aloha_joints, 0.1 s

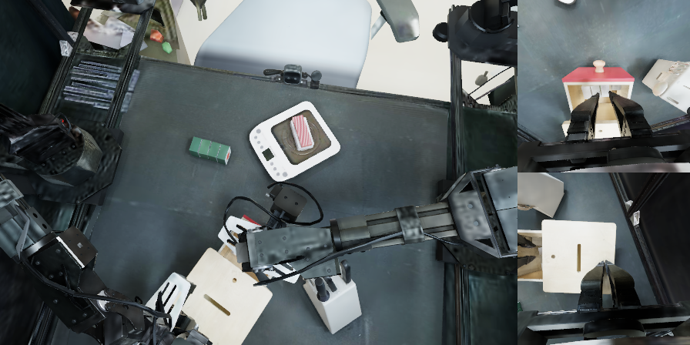R joints -45 8 18 18 38 -34, 291 -105 121, 17 46 -87, 93 -36 -1, 0. L joints 18 33 -19 -3 78 129, 140 -9 86, -6 2 -100, 37 93 0, 16. Camera 178 -6 745, -29 -4 -96, -16 99 0
[0.309, 0.573, -0.328, -0.056, 1.365, 2.246, 0.24, -0.784, 0.137, 0.315, 0.323, 0.661, -0.593, 0.00]

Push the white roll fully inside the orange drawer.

[0.269, 0.539, -0.302, -0.065, 1.353, 2.234, 0.24, -0.788, 0.152, 0.314, 0.310, 0.678, -0.590, 0.00]
